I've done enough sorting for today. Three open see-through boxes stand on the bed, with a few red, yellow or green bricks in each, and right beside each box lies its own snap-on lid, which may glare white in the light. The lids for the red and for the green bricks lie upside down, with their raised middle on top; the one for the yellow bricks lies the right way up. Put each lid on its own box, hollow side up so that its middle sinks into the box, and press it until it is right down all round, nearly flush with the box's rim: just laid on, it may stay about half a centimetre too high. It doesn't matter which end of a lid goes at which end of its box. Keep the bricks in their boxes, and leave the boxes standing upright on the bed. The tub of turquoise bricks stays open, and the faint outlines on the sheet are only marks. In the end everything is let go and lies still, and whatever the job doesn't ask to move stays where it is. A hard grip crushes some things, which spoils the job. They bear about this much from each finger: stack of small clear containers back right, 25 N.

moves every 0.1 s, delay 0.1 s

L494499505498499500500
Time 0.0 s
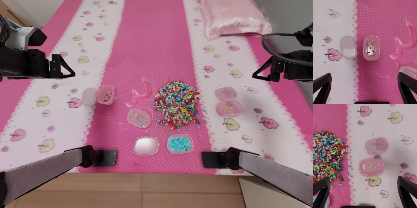C567 R591563300501589546600500497098 L414567304501591541600499500098

L489498509495499500500
L483510513493498499500
L482524512491498499500
L484530508491499499500
L486535510491499499500
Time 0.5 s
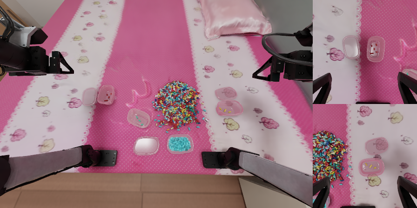C567 R591563300501589546600500497098 L409572308501594533600498504098

L485538512491499500500
L484539513491499500500
L483540513491498500500
L482541512492498501500
L483540511492498501500
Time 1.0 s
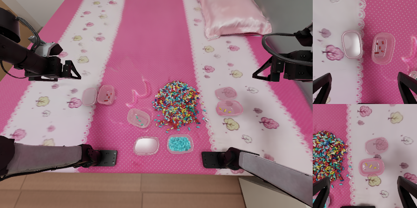C567 R591563300501589546600500497098 L403588313502598522600496507098

L484541510492498501500
L484542511492498500500
L485541509491498500500
L486542508491498500500
L487540507491498500500
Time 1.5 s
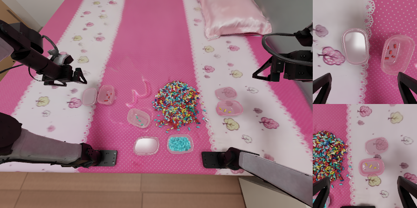C567 R591563300501589546600500497098 L398604318502599512599497510098

L489535504492499500500
L491530502493498500495
L493526499493498500495
L494523498493499500495
L495522497493499500500
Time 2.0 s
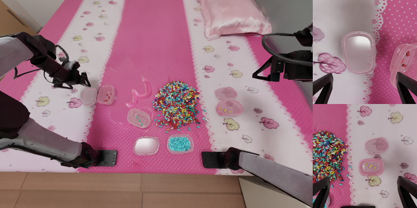C567 R591563300501589546600500497098 L395615321502600505599498512093

L496516495495499500500
L497513495495498500500
L498512494495498500500
L498514493494498499500
L499515493494498499500
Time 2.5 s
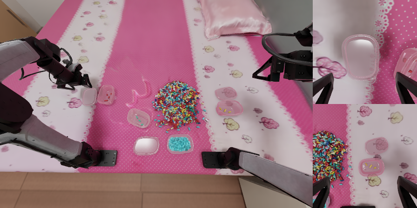C567 R591563300501589546600500497098 L394619322501600503599499512092

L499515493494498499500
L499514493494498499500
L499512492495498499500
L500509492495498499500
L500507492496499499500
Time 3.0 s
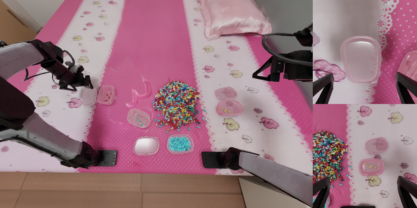C567 R591563300501589546600500497098 L393621323501600502599499513092

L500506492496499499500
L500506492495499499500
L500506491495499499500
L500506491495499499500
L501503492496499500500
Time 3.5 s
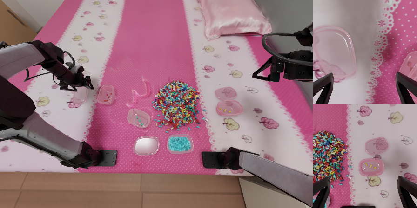C567 R591563300501589546600500497098 L393623322501600500599499513092

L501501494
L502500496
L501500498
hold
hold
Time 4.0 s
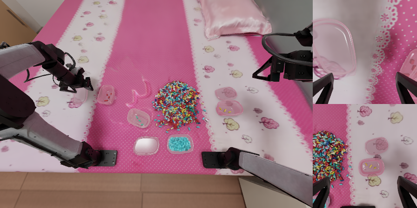C567 R591563300501589546600500497098 L393623321501600498599499514092

hold
L489493502501499500506
L478487502501497500506
L478487503
L474488506
L477492505501500500500
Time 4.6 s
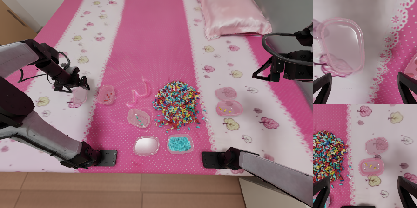C567 R591563300501589546600500497098 L387621320501600498598499519097

L477494506
L479495505501500501500
L485494504
L489496504502501501495
L491499505502502501495
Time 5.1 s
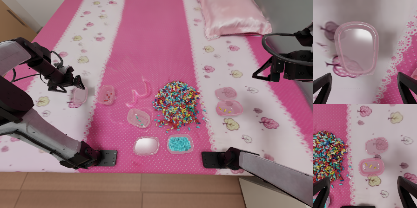C567 R591563300501589546600500497098 L381621321502600496598499521096

L490501506503501501500
L490503507503501501500
L489503508503501501500
L489504508504501501500
L491502508504501502500
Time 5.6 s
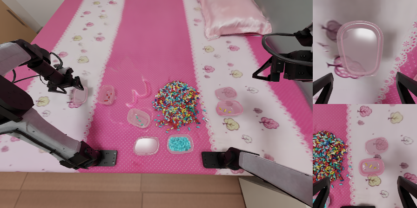C567 R591563300501589546600500497098 L379623320502600495598499522093

L492499509504501502500
L495498508504502502500
L495498507503502501500
L495498507503502501500
L496498506503502501500
